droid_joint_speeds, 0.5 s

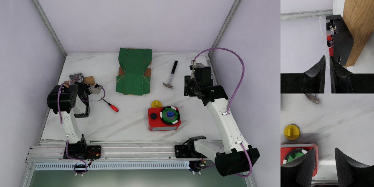R joints 10 60 64 -50 7 7, 270 -275 234, 69 0 -72, 1 -100 1, 40. L joints 3 117 26 82 -11 88, 423 396 84, 96 24 -15, -14 -3 -99, 9. Camera -184 -6 960, 51 -1 -86, -1 -100 0

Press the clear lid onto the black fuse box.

[0.00, 0.00, 0.00, 0.00, 0.00, 0.00, 0.52, -0.06, 0.00, 0.00, -0.01, -0.15, 0.00, 0.89]
